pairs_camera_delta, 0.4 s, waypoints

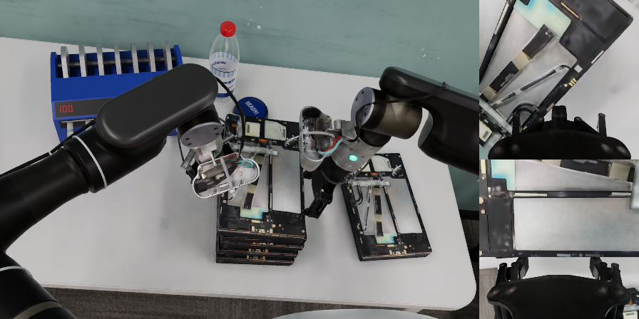R 127 61 897, -33 49 81, 4 -84 53, 70. L -44 27 893, 7 37 92, -82 55 -16, 0. Camera 932, 13 -52 -84

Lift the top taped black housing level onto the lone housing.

R: position x=+17 y=-14 z=-17 rotation rx=+0.5 ry=-0.8 rz=-1.0 | L: position x=+36 y=-7 z=-16 rotation rx=+0.8 ry=+2.4 rz=-0.6
